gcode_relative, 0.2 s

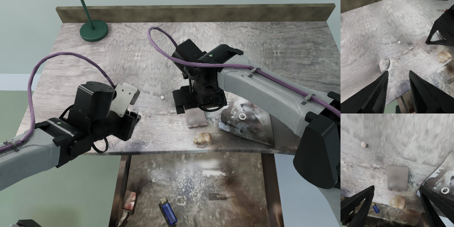R 398 -2 70, 21 10 -97, 25 -97 -4, 88. L 337 182 113, 63 -30 -72, -44 -90 -1, 41. Camera 19 29 672, 50 7 -86, 5 -100 -5

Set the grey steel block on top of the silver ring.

T1 G91 G1 X-0.6 Y0.0 Z-8.7 A-0.4 B0.5 C0.0 S89.6
T2 G91 G1 X0.3 Y-0.2 Z1.0 A0.1 B-0.4 C0.1 S41.3
